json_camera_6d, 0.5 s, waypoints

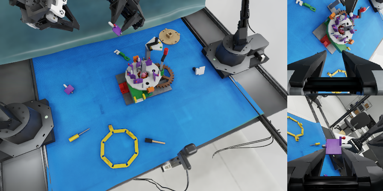R -84 -238 546, -30 88 -37, -65 -47 -60, 27. L -202 -197 458, 57 10 81, 81 6 -58, 27. Camera 646, 2 -46 -89
{"right": {"position": [-0.084, -0.238, 0.546], "rotation": [0.700, -0.064, -0.711, -0.650, -0.469, -0.598], "gripper": 0.027}, "left": {"position": [-0.202, -0.197, 0.458], "rotation": [0.111, -0.993, 0.048, 0.812, 0.063, -0.580], "gripper": 0.027}}

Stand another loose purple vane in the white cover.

{"right": {"position": [-0.119, -0.210, 0.548], "rotation": [0.693, -0.097, -0.714, -0.641, -0.536, -0.550], "gripper": 0.000}, "left": {"position": [-0.189, -0.208, 0.466], "rotation": [-0.097, -0.979, 0.179, 0.790, -0.185, -0.584], "gripper": 0.026}}
